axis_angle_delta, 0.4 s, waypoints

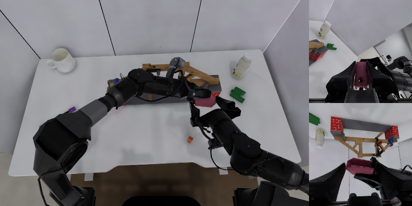R 268 -122 278, 85 23 -48, -25 97 2, 81. L 299 -121 293, -2 -97 -25, -63 -18 76, 26. Camera -5 23 834, 44 2 -90, 1 -100 -2

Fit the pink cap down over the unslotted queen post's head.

right position: -3.2 -1.1 1.6; rotation: 0.55 0.50 -0.67 3.7; gripper: 8.2
left gripper: 0.0
